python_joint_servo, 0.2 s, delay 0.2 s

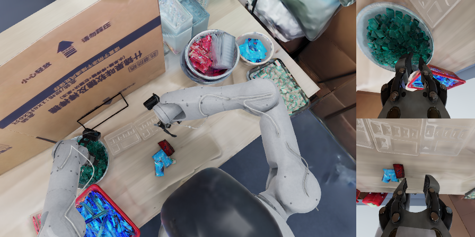R joints 7 -61 -22 -84 24 47 56, 439 -135 130, 2 0 -100, 9 -100 0, 44. L joints -14 -72 53 -58 -18 -26 -45, 509 237 106, 0 -1 -100, -82 -57 1, 13. Camera 191 10 1306, 20 -15 -97, -59 -80 0
right.servo_j([0.120, -1.066, -0.386, -1.473, 0.424, 0.824, 0.974])
right.gripper.move(0.044)
left.servo_j([-0.244, -1.253, 0.931, -1.019, -0.311, -0.445, -0.786])
left.gripper.move(0.013)

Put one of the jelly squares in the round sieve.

right.servo_j([-0.026, -1.174, -0.346, -1.428, 0.446, 0.910, 0.861])
right.gripper.move(0.045)
left.servo_j([-0.143, -1.290, 0.938, -0.859, -0.294, -0.512, -0.762])
left.gripper.move(0.000)
